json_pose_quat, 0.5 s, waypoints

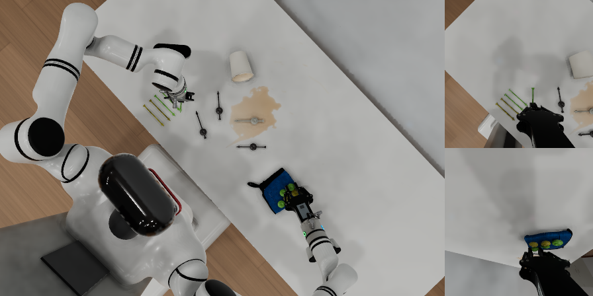R 315 -258 38, 34 68 -65, -89 45 0, 22. L 276 183 62, 0 0 -100, 63 -77 0, 2. Camera 197 -74 1321, 5 5 -100, 69 -72 0
{"right": {"position": [0.315, -0.258, 0.038], "rotation": [0.356, -0.477, 0.774, 0.217], "gripper": 0.022}, "left": {"position": [0.276, 0.183, 0.062], "rotation": [0.002, 0.942, 0.337, 0.001], "gripper": 0.002}}

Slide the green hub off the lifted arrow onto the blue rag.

{"right": {"position": [0.316, -0.255, 0.039], "rotation": [0.360, -0.476, 0.772, 0.218], "gripper": 0.028}, "left": {"position": [0.273, 0.207, 0.025], "rotation": [-0.001, 0.722, 0.692, 0.002], "gripper": 0.000}}
